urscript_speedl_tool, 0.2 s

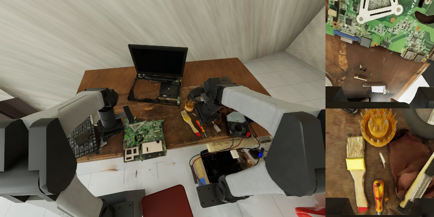R 211 536 270, -7 98 19, 94 0 34, 31. L -288 533 201, -15 98 -16, 48 -7 -87, 40. Camera 587, 0 82 57, 100 1 0

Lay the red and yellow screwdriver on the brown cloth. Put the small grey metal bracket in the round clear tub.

speedl(in_tool([-0.001, 0.000, 0.002, 0.00, -0.02, -0.01]), a=5) # right
rq_move(148) # right
speedl(in_tool([-0.001, 0.002, 0.015, 0.00, -0.03, 0.02]), a=5) # left
rq_move(119) # left
